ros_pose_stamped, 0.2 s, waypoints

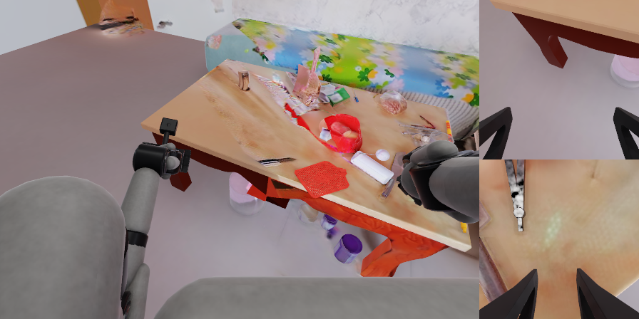R 500 -491 47, 17 -37 -92, -92 -40 -1, 33. L 585 277 132, 72 12 -69, -3 -98 -20, 89. Base. Camera 64 60 658, 70 0 -72, 0 -100 1
right_pose: {position: {x: 0.4997, y: -0.4913, z: 0.0473}, orientation: {x: 0.819, y: -0.536, z: 0.173, w: 0.110}}
right_gripper: {position: 0.0335}
left_pose: {position: {x: 0.5847, y: 0.2773, z: 0.1317}, orientation: {x: -0.917, y: 0.053, z: -0.386, w: 0.089}}
left_gripper: {position: 0.0894}
base: {forward: 0.0000, left: 0.0000, turn_left: 0.000}

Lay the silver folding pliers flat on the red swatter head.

right_gripper: {position: 0.0336}
left_pose: {position: {x: 0.5847, y: 0.2772, z: 0.1315}, orientation: {x: -0.917, y: 0.053, z: -0.385, w: 0.089}}
left_gripper: {position: 0.0893}
base: {forward: 0.0081, left: -0.0055, turn_left: 0.000}
